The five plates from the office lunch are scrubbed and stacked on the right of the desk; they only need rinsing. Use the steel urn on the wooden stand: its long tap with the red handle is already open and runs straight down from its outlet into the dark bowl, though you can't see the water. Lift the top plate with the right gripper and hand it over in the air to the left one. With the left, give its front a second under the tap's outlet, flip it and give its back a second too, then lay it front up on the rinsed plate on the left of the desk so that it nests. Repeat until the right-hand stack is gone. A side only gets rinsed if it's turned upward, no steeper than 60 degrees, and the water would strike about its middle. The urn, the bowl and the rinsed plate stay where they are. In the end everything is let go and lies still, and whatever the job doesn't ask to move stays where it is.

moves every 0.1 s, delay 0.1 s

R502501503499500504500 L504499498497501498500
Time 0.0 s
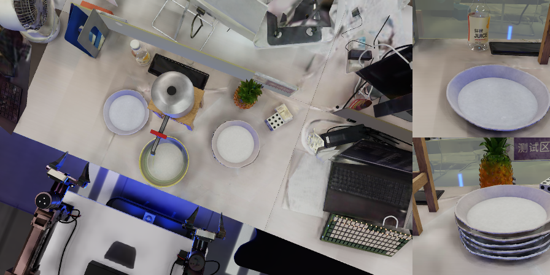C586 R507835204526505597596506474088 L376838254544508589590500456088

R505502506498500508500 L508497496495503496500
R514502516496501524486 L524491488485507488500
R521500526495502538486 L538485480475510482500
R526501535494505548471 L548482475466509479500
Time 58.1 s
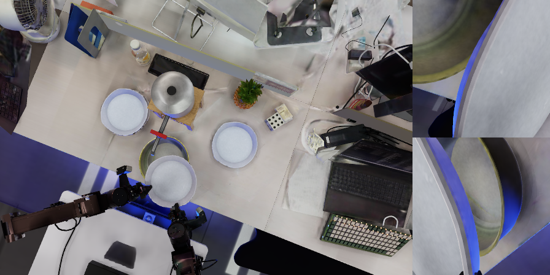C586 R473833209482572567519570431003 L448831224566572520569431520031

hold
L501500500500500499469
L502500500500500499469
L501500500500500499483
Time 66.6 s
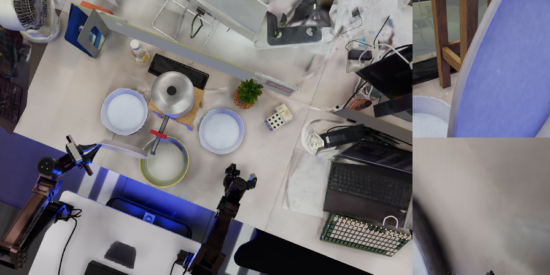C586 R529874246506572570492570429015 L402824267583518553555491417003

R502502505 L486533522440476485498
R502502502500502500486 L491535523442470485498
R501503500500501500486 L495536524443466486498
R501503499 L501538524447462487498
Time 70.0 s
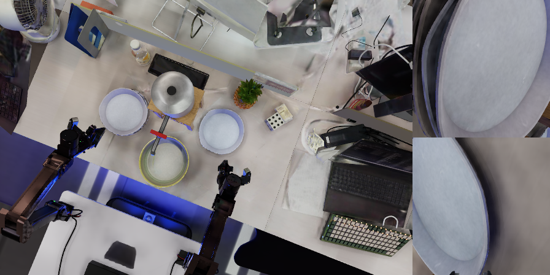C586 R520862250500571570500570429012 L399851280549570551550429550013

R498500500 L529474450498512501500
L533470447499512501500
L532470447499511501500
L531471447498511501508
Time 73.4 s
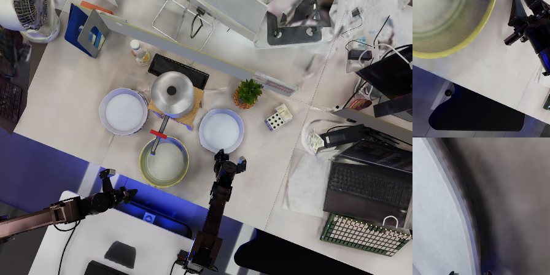C586 R517875261497572569501569428013 L437816222567572520569430520030

R503500503501502499487
R503502501501501499487
R503501501
R502501501
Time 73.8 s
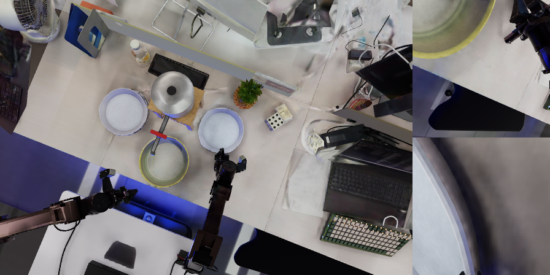C586 R517875262498572570501570428003 L437816222567572520569430520030

R502499500
R502497499
R505485495
R508473492
R509469493
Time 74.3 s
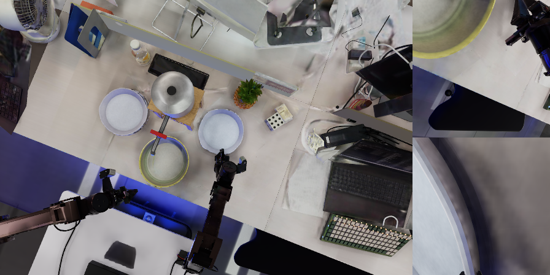C586 R518873260498572569501569428003 L437816222567572520569430520030

R507473496
R503485498
R502492500
R502495502
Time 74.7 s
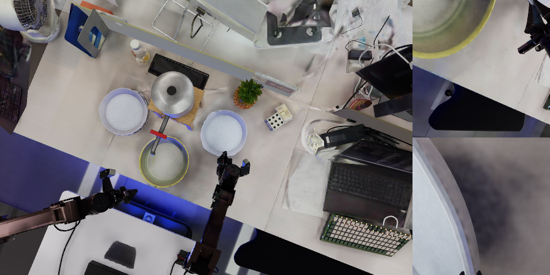C586 R520866258498572569501569428003 L437816222567572520569430520030

R502495503
R502494504
R502494504
R501495503
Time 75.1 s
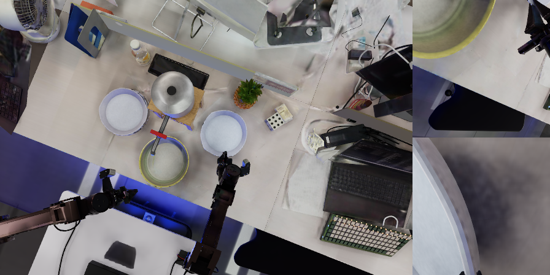C586 R520865258498572569501569428003 L437816222567572520569430520030

R501497502
R501498501
R501498501
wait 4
R499498496500502501499
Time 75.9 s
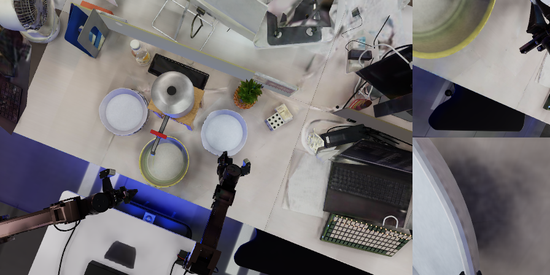C586 R520865258498572570501570428003 L437816222567572520569430520030

R498496491500503502499
R492489472499505504499
R487484456499507505499
R477479447498506505499
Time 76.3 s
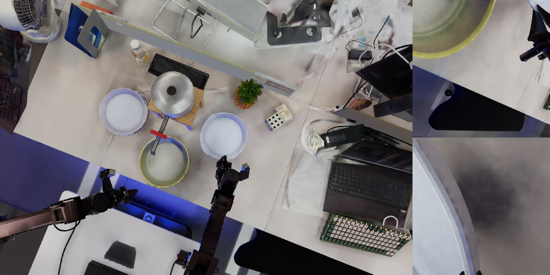C586 R518860252499571571497571429003 L437816222567572520569430520030

R469478445498503504499
R459479446497498503499
R453480449497495502499
R449482453496491500499
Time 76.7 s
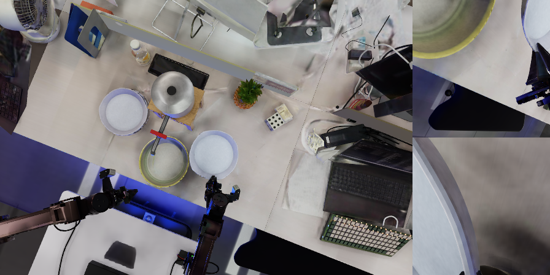C586 R505847233497569573495572431003 L437816222567572520569430520030

R448483456495490498499
R447485458495488497499
R448485460495488497499
R458487469496490497499
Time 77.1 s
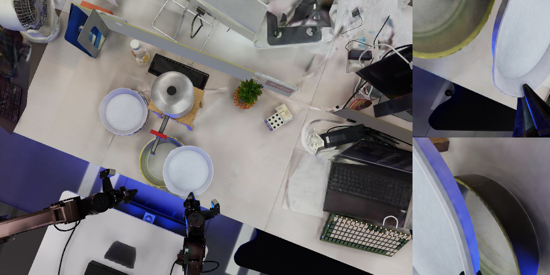C586 R481836215484569570511572432003 L437816222567572520569430520030

R468490476497493496499
R485498486497498497499
R496503494497501498499
R502505498498502498499
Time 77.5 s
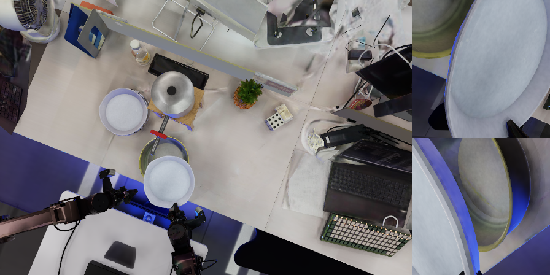C586 R472832209480570569518572433003 L437816222567572520569430520030

R502504499
R503504500
R503505500498501499499
R502505500
R502505499
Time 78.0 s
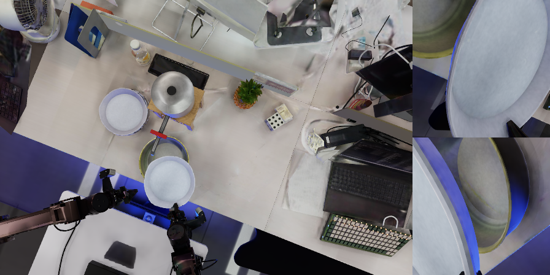C586 R472832209481570569518571432003 L437816222567572520569430520030

R501504499
R501503499
R501502500
hold
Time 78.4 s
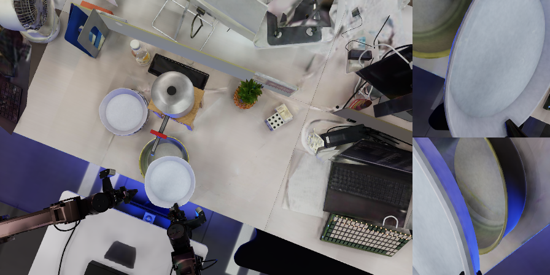C586 R472833209481571568518571432003 L437816222567572520569430520030

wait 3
L501503500
L503506500
L510519502
L517530503
L521533505
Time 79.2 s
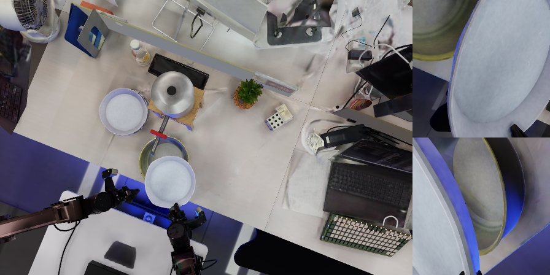C586 R472833209481571568519570431003 L439821222566572520570431520030

L524529506
L519518505
L512509504
L505502502
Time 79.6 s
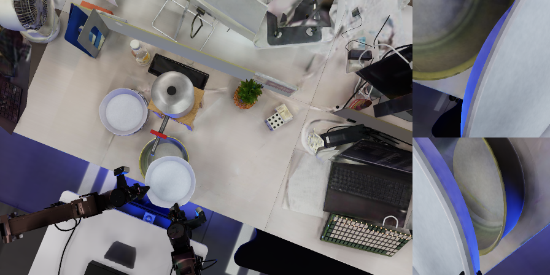C586 R472833209481571568519570431003 L446831223566573520570431520030

L502501501
hold
hold
L501501500500500499469
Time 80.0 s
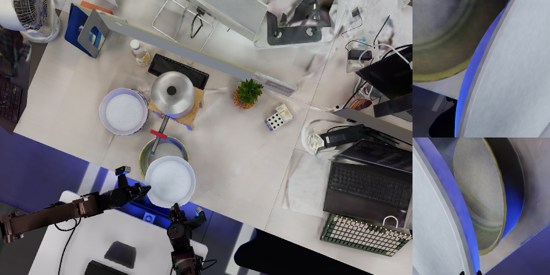C586 R472833209481571568519570431003 L447832223566572520569431520030

L501501500500500499469
L501501500500500500484
hold
hold
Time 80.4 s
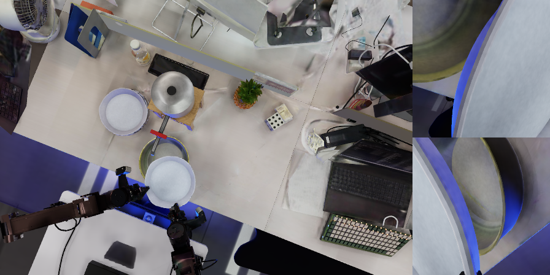C586 R472833209481571568519570431003 L447832223567572520569430519004

hold
R500499500500500500520
R500499500500500500520
R499500499500500500513 L500499502
L501497501
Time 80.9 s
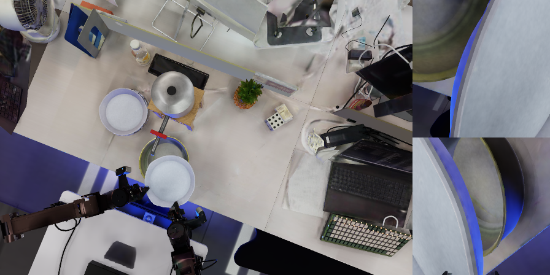C586 R472833209482571568519570431020 L447833223566573520570431521003

L501497500
L501497500
hold
R501498497
R502495495
R509487486499502500500 L498500504500500498498
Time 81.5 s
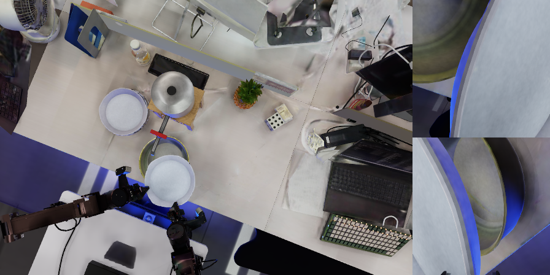C586 R472832209482571568518570431020 L447832223566572520569431520003

R516482479499504500500 L496500508501499498498
R535486477499513500520 L487503526502496494498
R550493478498520500520 L478506541503494492498
R557499482498523500529 L474505550504492490498
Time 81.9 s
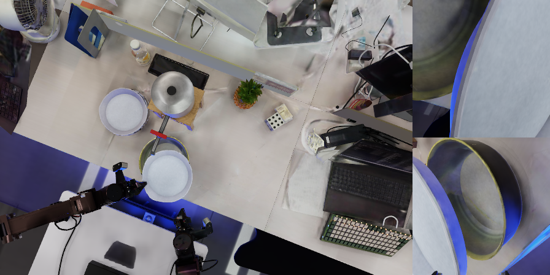C586 R482826202491570571509571431034 L443833230568569524565428522003

R556501485498522500520 L476503548504494489498
R537502491499514500512 L485501532503497491498
R518501495499506500500 L494500516503499494498
R504500498 L500499503501501497498
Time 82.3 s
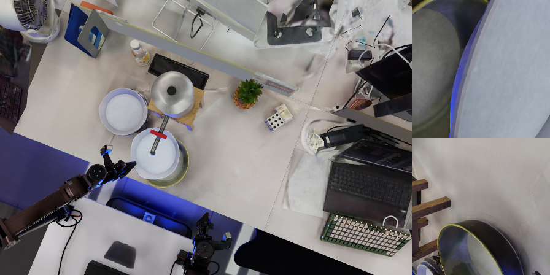C586 R501826197511571570490571430060 L434835247572560534555420525003

hold
hold
hold
hold
hold
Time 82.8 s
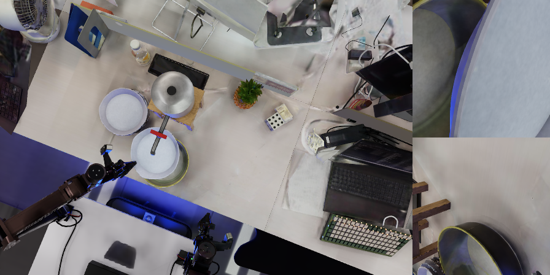C586 R502826197511571569489570430060 L434835248573559534554419524003

hold
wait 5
L501500497503504501498
L501501493506507502498
L501501481520520506498
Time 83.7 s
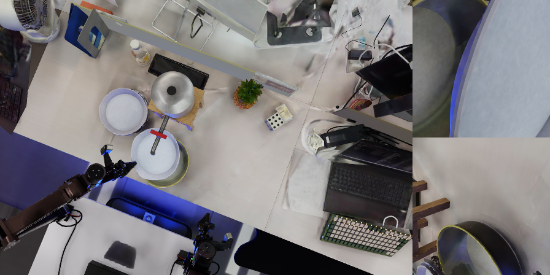C586 R502826197511571569490570430060 L434835247574559533555419521003

L501500472532531509498
L502492469544538507498
L502486472550539505498
L502479481555535501498
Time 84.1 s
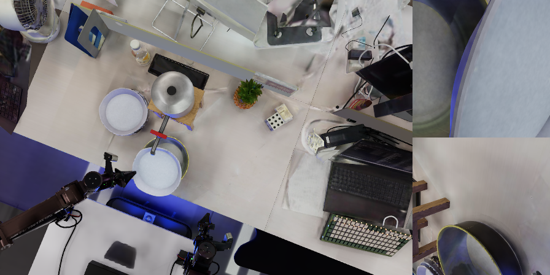C586 R502826197511571569490570430060 L433834236582551526557430457003

L502475487558531498498
L503472496560524497498
L503470500561520496498
L503472507562513496498
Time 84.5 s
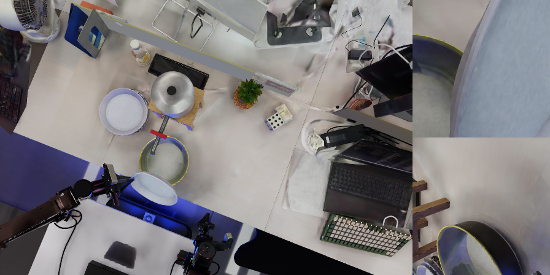C586 R502826197511571569490570430060 L433827233591533526535474410003

L503474510563509496498
L503478516563503499498
L503481518564500501498
L503487521564495504498
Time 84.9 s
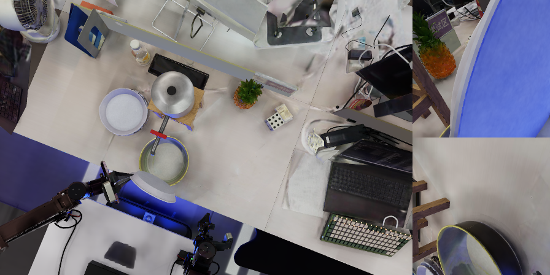C586 R502826197511571569490570430060 L434820238595509531524546414003

L502492522563492506498
L502497522560490508498
L501500521558488510498
L501500515542490508498
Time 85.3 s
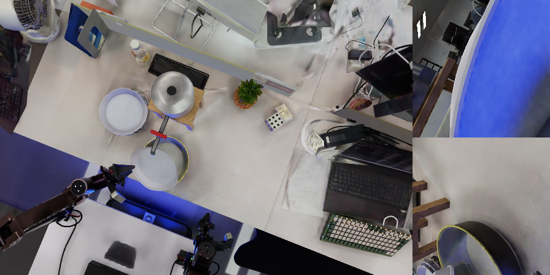C586 R502826197511571569490570430060 L436820247592492537520594473003

L500499510528493505498
L500498505514496502498
L499499502506498500498
hold
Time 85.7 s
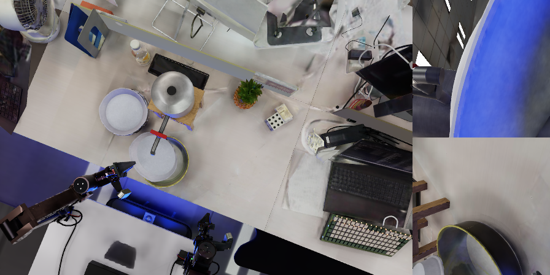C586 R502826197511571569490570430060 L436819250590485540514599507003

hold
hold
L500502501
hold
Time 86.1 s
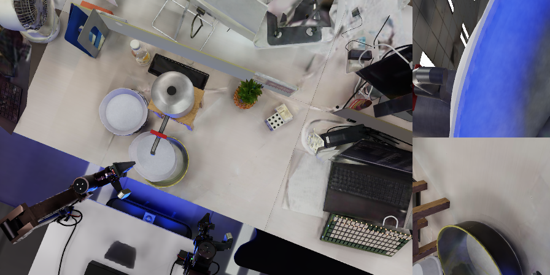C586 R502826197511571569490570430060 L436819250590484540514599508003

hold
hold
hold
hold
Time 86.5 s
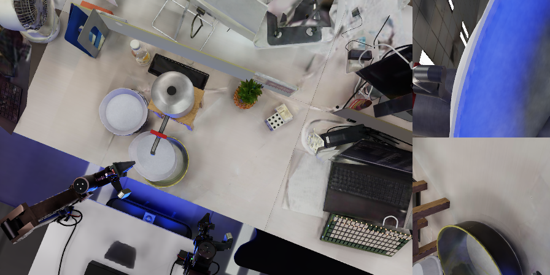C586 R502826197511571569490570430060 L436819251590484541514599508003

hold
L497499501496501499498
L493498503492501498498
L479496507476504493498
L467496510462506489498
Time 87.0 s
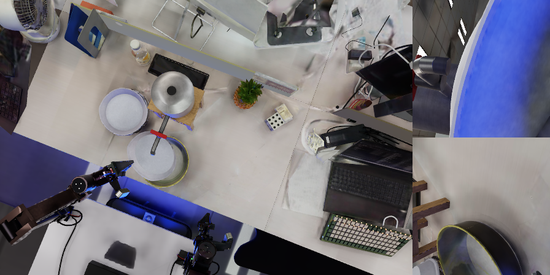C586 R502826197511571569490570430060 L433818252590484542518598500003

L461499513449506486498
L459505515442506485498
L461512516438503485498
L464514516437500485498
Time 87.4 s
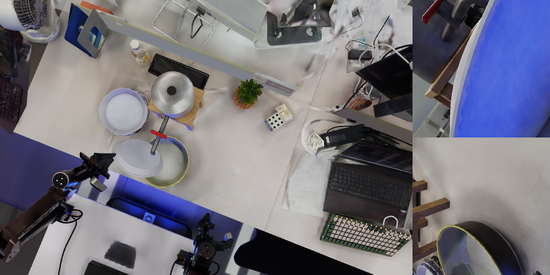C586 R502826197511571569490570430060 L417817258589493546535576445003

L468516518437496485498
L470520519437493485498
L475524519437488484498
L479526519438484484498
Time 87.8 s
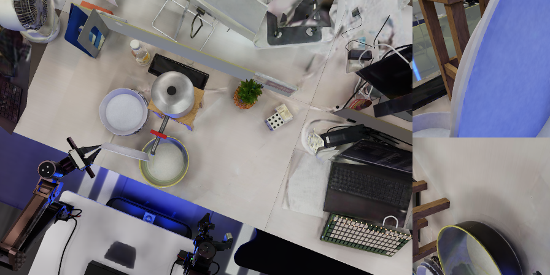C586 R502826197511571569490570430060 L404822265584513553552510415003

L484529521439479484498
L486531522440475485498
L491532523443469485498
L495533523444465485498
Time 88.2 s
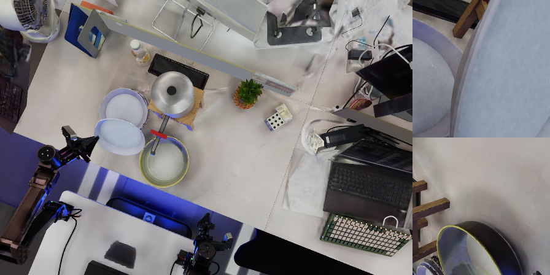C586 R502826197511571569490570430060 L398831274573539556567444452003

L502535524447462486498
L506536524450460486498
L507537518462466490498
L506537512472473493498
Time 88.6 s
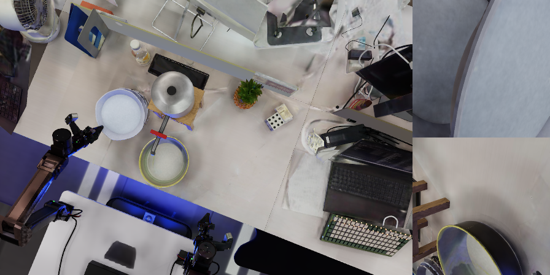C586 R502826197511571569490570430060 L399844284554565554560426529003

L504528505485485496498
L501520501494494498498
L501509500
L501504500
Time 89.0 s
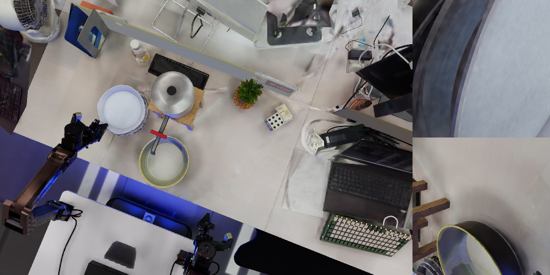C586 R502826197511571569490570430060 L401854287547572551549431552003

hold
hold
hold
hold
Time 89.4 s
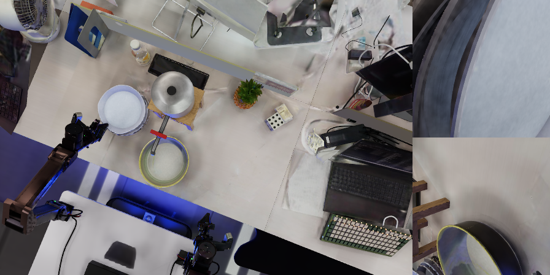C586 R502826197511571569490570430060 L401855287547572551549430552003

hold
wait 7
L500502499
L500505499
L500507499
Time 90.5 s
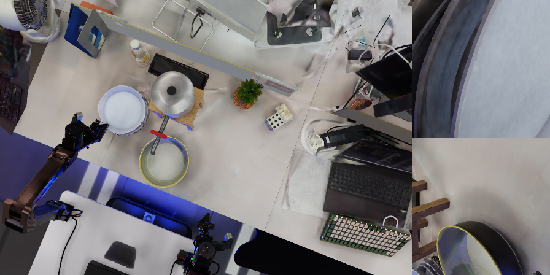C586 R502826197511571569490570430060 L401855287547572550550431552003

L500508499
L501503500501500500514
L501500501501500500510
L499497498500500500506
